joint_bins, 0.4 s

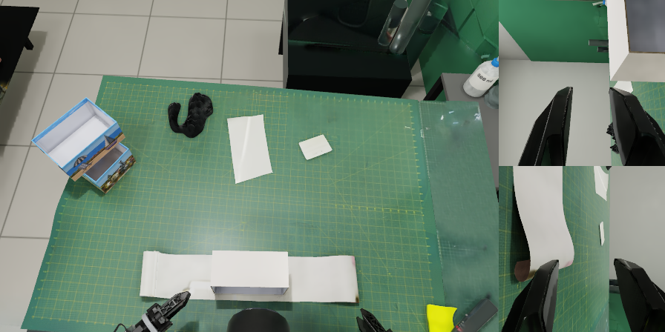R joints 47 -71 -15 1 -42 -45 -39, 155 -266 110, 79 53 -32, 37 0 93, 40. L joints 52 60 38 -20 47 -52 37, 161 187 181, 71 -70 -1, 0 1 -100, 28. Camera 52 38 1151, 44 2 -90, 8 -100 2

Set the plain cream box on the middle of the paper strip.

128 128 128 128 128 128 128 129 129 128 130 128 127 127 128 90
